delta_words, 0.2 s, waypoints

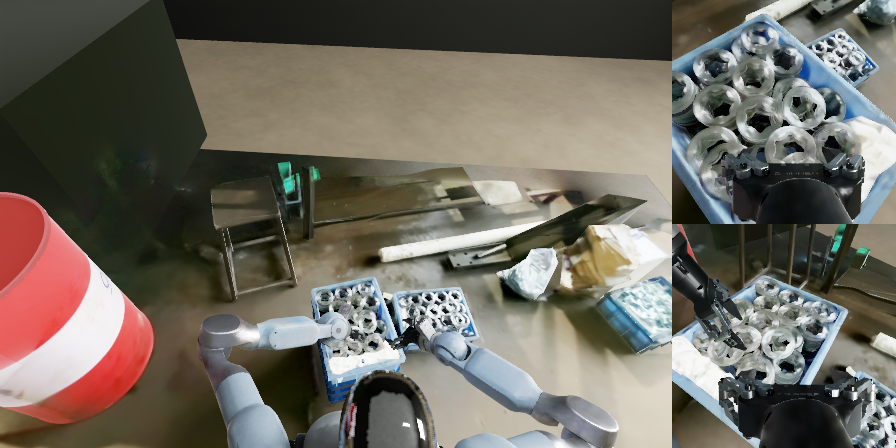R 237 1239 530, -43 74 51, 72 -6 70, 103. L 88 1302 541, 29 91 30, 86 -11 -50, 91. Camera 1782, 1 76 65, 100 -1 0

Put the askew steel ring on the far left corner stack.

R right 2 up 2 away 1 tipaway 0 L right 2 down 11 near 1 tipaway 0 close 5
